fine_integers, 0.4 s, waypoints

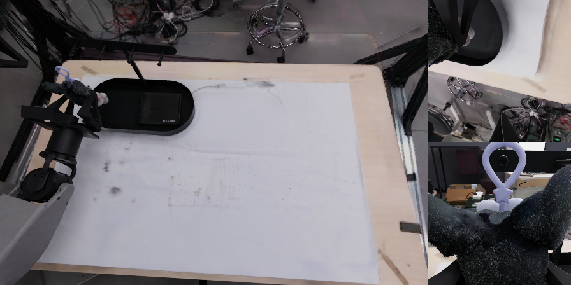R 452 104 114, 56 83 1, 83 -56 -1, 53. L 382 188 182, 43 1 -90, -79 49 -37, 0. Camera 620 -282 555, 12 31 -94, 89 -44 -3
45242,10374,11438,-16228,-8553,-16362,5336,38200,18837,18167,-13925,23633,-3015,0

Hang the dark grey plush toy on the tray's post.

46517,11538,11278,-16340,-8702,-16297,4818,38205,18843,18170,-13927,23621,-3006,0
